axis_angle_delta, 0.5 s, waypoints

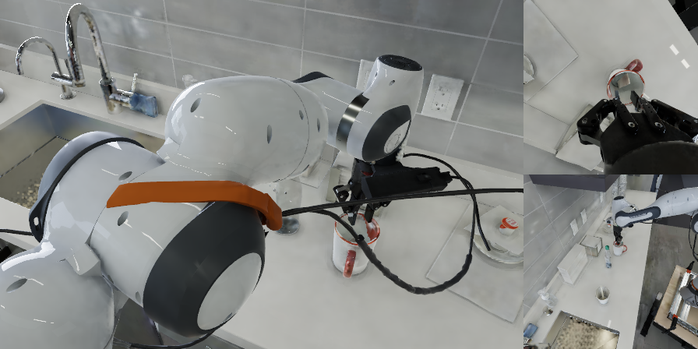R 671 4 307, -3 1 -100, -83 56 3, 33. Camera 91 -242 950, 56 50 -66, 67 -74 0

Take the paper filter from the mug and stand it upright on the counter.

position: -0.7 0.0 -2.8; rotation: -0.40 -0.63 -0.67 2.2; gripper: 3.3
